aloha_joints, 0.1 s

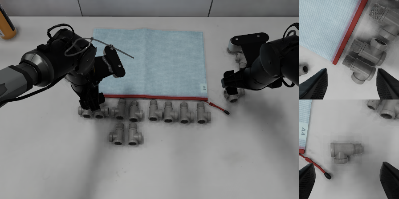R joints 14 109 -71 -8 43 7, 403 -231 86, 28 1 -96, 17 -98 4, 76. L joints -26 114 -80 10 55 33, 376 151 73, 13 7 -99, -89 -42 -15, 58. Camera 38 -5 703, 46 1 -89, 2 -100 0
[-0.458, 1.984, -1.404, 0.168, 0.958, 0.577, 0.58, 0.250, 1.900, -1.244, -0.139, 0.758, 0.119, 0.76]

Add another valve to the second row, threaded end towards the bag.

[-0.350, 2.082, -1.585, 0.155, 1.050, 1.262, 0.59, 0.250, 1.900, -1.244, -0.139, 0.759, 0.119, 0.77]
